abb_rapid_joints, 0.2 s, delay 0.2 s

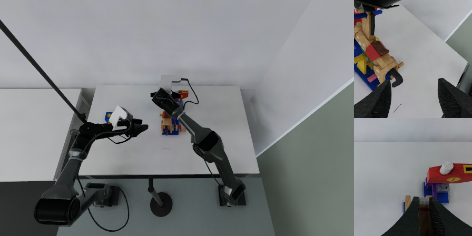R joints 45 128 -127 -32 70 50, 458 7 219, 66 -4 -75, -4 -100 2, 15. L joints -3 64 -46 -69 60 62, 250 108 273, 40 -79 -47, -69 -59 41, 53. Camera -120 -36 980, 50 -1 -87, 0 -100 1
T_ROB_R: MoveAbsJ [44.7,127.6,-127.2,-32.3,69.9,50.0], vmax, fine, tool0;
T_ROB_R: g_MoveTo 14.6;
T_ROB_L: MoveAbsJ [-2.7,63.8,-46.4,-69.4,60.0,62.5], vmax, fine, tool0;
T_ROB_L: g_MoveTo 52.6;

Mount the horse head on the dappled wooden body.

T_ROB_R: MoveAbsJ [44.8,127.8,-127.6,-32.3,70.1,50.0], vmax, fine, tool0;
T_ROB_R: g_MoveTo 28.8;
T_ROB_L: g_MoveTo 52.8;
